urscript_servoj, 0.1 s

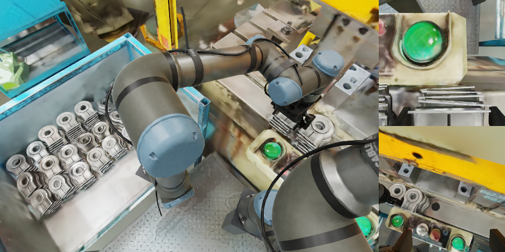R joints -139 -77 -43 -132 111 -45, 147 -451 1026, 49 -1 -87, -2 -100 0, 88. L joints -124 -91 -106 -73 89 166, 319 -163 518, -3 1 -100, 35 94 0, 88. Camera -212 -20 1261, 42 20 -89, 45 -89 1
servoj([-2.4271, -1.3389, -0.7464, -2.2980, 1.9336, -0.7804]) # right
rq_move(0) # right
servoj([-2.1699, -1.5891, -1.8455, -1.2811, 1.5532, 2.8957]) # left
rq_move(0) # left

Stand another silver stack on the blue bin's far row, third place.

servoj([-2.1371, -1.5766, -1.8575, -1.2836, 1.5536, 3.0168]) # left
